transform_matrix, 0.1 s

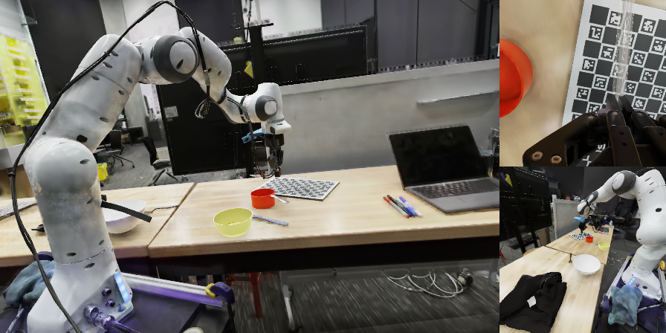R 662 -267 70, 2 1 -100, 100 -6 2, 6. Camera -394 -567 395, 90 35 -25, 33 -93 -12
matrix: 0.056 0.998 0.019 0.662 0.998 -0.056 0.009 -0.267 0.010 0.019 -1.000 0.070; gripper: 0.006

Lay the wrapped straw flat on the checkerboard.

matrix: 0.040 0.999 -0.005 0.672 0.999 -0.040 0.001 -0.300 0.001 -0.005 -1.000 0.053; gripper: 0.000
